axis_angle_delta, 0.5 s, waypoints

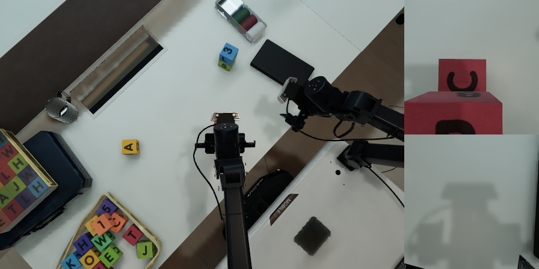R 291 -235 148, 48 13 -87, 27 -96 1, 75. L 369 -13 163, 34 -34 -88, -70 -71 1, 44. Camera 321 131 1059, 11 -11 -99, -71 -70 0

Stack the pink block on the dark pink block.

right position: -0.2 0.0 -0.1; rotation: 0.03 0.71 0.70 0.6; gripper: 7.6
left position: 0.0 0.0 0.0; rotation: 0.71 -0.52 0.48 0.1; gripper: 0.0
